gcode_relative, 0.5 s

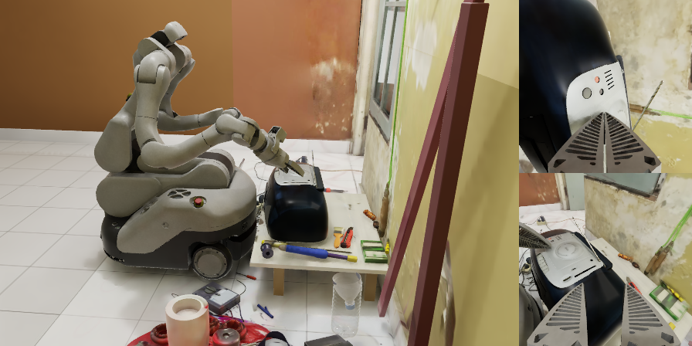R 514 -163 464, 48 61 -63, 82 -58 6, 66. L 469 125 387, 76 -20 -62, 60 -15 78, 0. Camera 549 -1830 1065, -9 93 -34, 99 10 0

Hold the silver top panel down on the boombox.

T1 G91 G1 X31.1 Y107.2 Z-8.3 A-2.0 B-5.7 C14.5 S57.0
T2 G91 G1 X0.5 Y0.4 Z-5.0
